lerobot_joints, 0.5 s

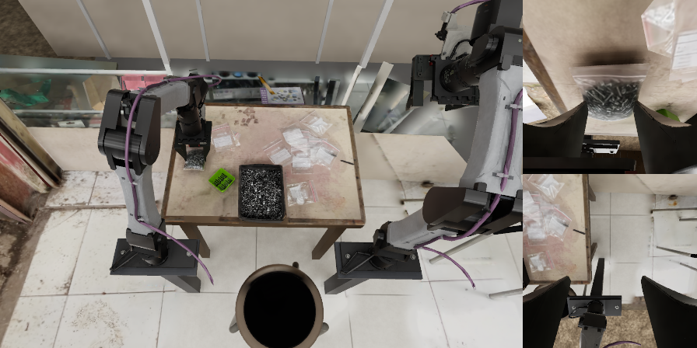R joints -12 85 111 -87 -5 -11, 276 -348 319, 50 -1 -87, 1 -100 1, 87. L joints -12 114 77 -57 0 -15, 298 228 25, -8 1 -100, 5 -100 -2, 55. Camera -188 32 868, 45 -1 -89, 1 -100 2
{"right_j1.pos": -11.8, "right_j2.pos": 84.9, "right_j3.pos": 111.0, "right_j4.pos": -86.5, "right_j5.pos": -5.3, "right_j6.pos": -10.8, "right_grip.pos": 100, "left_j1.pos": -12.1, "left_j2.pos": 114.2, "left_j3.pos": 77.2, "left_j4.pos": -57.5, "left_j5.pos": 0.2, "left_j6.pos": -14.9, "left_grip.pos": 63}

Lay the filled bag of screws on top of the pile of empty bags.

{"right_j1.pos": -11.8, "right_j2.pos": 84.9, "right_j3.pos": 111.0, "right_j4.pos": -86.5, "right_j5.pos": -5.3, "right_j6.pos": -10.8, "right_grip.pos": 100, "left_j1.pos": -12.2, "left_j2.pos": 111.7, "left_j3.pos": 82.0, "left_j4.pos": -61.3, "left_j5.pos": 0.2, "left_j6.pos": -14.9, "left_grip.pos": 16}
